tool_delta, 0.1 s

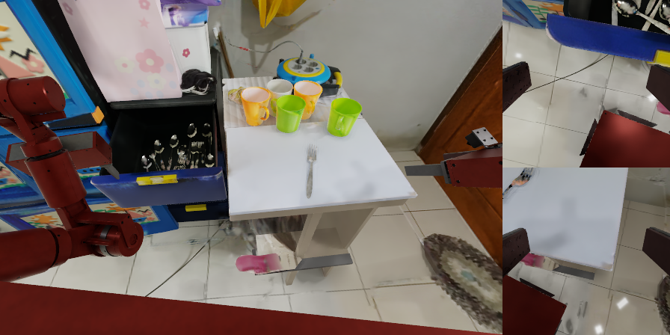R 367 364 325, -21 76 61, 94 0 33, 94. L -414 496 396, -7 96 28, 97 0 25, 94. Base. Head 6 49. Camera 493, 0 75 66, 100 0 0

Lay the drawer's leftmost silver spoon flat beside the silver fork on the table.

R500500500500500500500 L500500500500500500500 B510500496
